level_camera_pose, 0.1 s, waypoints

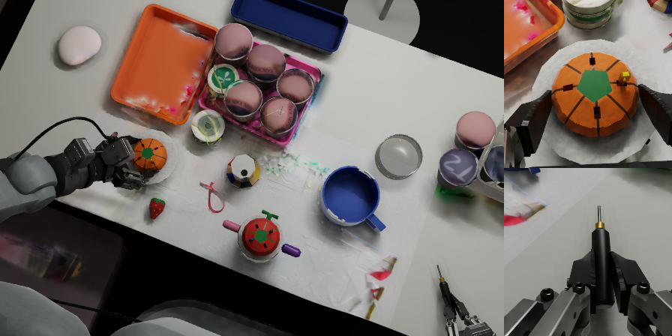R 394 1285 -6, -20 57 80, 97 0 24, 16. L -216 1266 282, 54 78 31, 51 0 -86, 72. Camera 1317, 0 98 20, 100 0 0
R599821248480557580597500524016 L446817321554578531551500414072

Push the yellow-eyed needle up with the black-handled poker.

R599823248480557580597500525000 L446819320554578531551499414031
